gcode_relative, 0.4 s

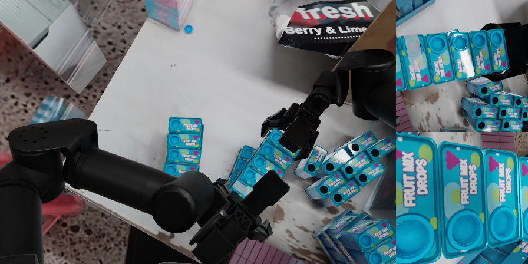R 355 -151 113, -44 25 -86, 50 87 0, 87. L 204 -68 221, 32 -26 -91, -62 -78 0, 107. Camera 176 30 1057, 20 2 -98, 12 -99 0

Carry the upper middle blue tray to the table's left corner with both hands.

T1 G91 G1 X-0.3 Y0.3 Z-0.4 A0.0 B0.0 C0.0 S72.2
T2 G91 G1 X-14.9 Y9.6 Z-41.5 A-2.1 B1.1 C2.6 S106.6
